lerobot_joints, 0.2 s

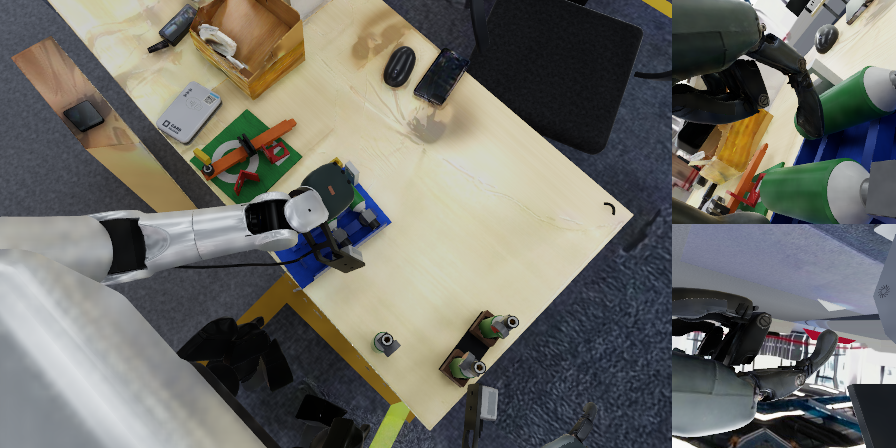R joints 19 11 -9 -118 88 4 -7, 323 -330 174, 55 -15 -82, 81 -14 57, 97, tips 24 51 126, -1 198 134, -23 94 76, -48 99 82, -69 120 74. L joints -19 8 -38 -79 -72 -43 28, 385 168 55, -1 35 -94, -98 19 8, 54, tips 19 -60 77, 11 -153 142, -18 -102 65, -33 -120 76, -54 -128 64. Camera 180 -41 901, 23 20 -95, 66 -75 0
{"right_j1.pos": 19.2, "right_j2.pos": 10.6, "right_j3.pos": -9.1, "right_j4.pos": -117.5, "right_j5.pos": 88.5, "right_j6.pos": 3.9, "right_j7.pos": -6.7, "right_grip.pos": 100, "right_thumb_x.pos": 23.6, "right_thumb_y.pos": 51.0, "right_thumb_z.pos": 126.3, "right_index_x.pos": -0.6, "right_index_y.pos": 198.4, "right_index_z.pos": 133.8, "right_middle_x.pos": -22.6, "right_middle_y.pos": 94.1, "right_middle_z.pos": 76.0, "right_ring_x.pos": -47.5, "right_ring_y.pos": 98.8, "right_ring_z.pos": 82.4, "right_little_x.pos": -69.0, "right_little_y.pos": 120.5, "right_little_z.pos": 74.2, "left_j1.pos": -19.1, "left_j2.pos": 7.7, "left_j3.pos": -38.0, "left_j4.pos": -79.5, "left_j5.pos": -71.8, "left_j6.pos": -43.1, "left_j7.pos": 27.6, "left_grip.pos": 45, "left_thumb_x.pos": 19.2, "left_thumb_y.pos": -60.2, "left_thumb_z.pos": 77.0, "left_index_x.pos": 10.8, "left_index_y.pos": -152.9, "left_index_z.pos": 142.3, "left_middle_x.pos": -17.9, "left_middle_y.pos": -101.5, "left_middle_z.pos": 65.4, "left_ring_x.pos": -32.9, "left_ring_y.pos": -120.0, "left_ring_z.pos": 75.8, "left_little_x.pos": -54.1, "left_little_y.pos": -128.1, "left_little_z.pos": 63.9}

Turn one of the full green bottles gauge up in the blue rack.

{"right_j1.pos": 19.2, "right_j2.pos": 10.6, "right_j3.pos": -9.1, "right_j4.pos": -117.5, "right_j5.pos": 88.5, "right_j6.pos": 3.9, "right_j7.pos": -6.7, "right_grip.pos": 100, "right_thumb_x.pos": 23.6, "right_thumb_y.pos": 51.0, "right_thumb_z.pos": 126.3, "right_index_x.pos": -0.6, "right_index_y.pos": 198.4, "right_index_z.pos": 133.7, "right_middle_x.pos": -22.6, "right_middle_y.pos": 94.1, "right_middle_z.pos": 76.0, "right_ring_x.pos": -47.5, "right_ring_y.pos": 98.8, "right_ring_z.pos": 82.4, "right_little_x.pos": -69.0, "right_little_y.pos": 120.5, "right_little_z.pos": 74.2, "left_j1.pos": -19.2, "left_j2.pos": 7.0, "left_j3.pos": -39.4, "left_j4.pos": -73.5, "left_j5.pos": -73.1, "left_j6.pos": -36.8, "left_j7.pos": 26.9, "left_grip.pos": 45, "left_thumb_x.pos": 19.2, "left_thumb_y.pos": -60.5, "left_thumb_z.pos": 77.3, "left_index_x.pos": 10.8, "left_index_y.pos": -152.7, "left_index_z.pos": 142.3, "left_middle_x.pos": -17.9, "left_middle_y.pos": -101.5, "left_middle_z.pos": 65.4, "left_ring_x.pos": -32.9, "left_ring_y.pos": -120.0, "left_ring_z.pos": 75.8, "left_little_x.pos": -54.1, "left_little_y.pos": -128.1, "left_little_z.pos": 63.9}
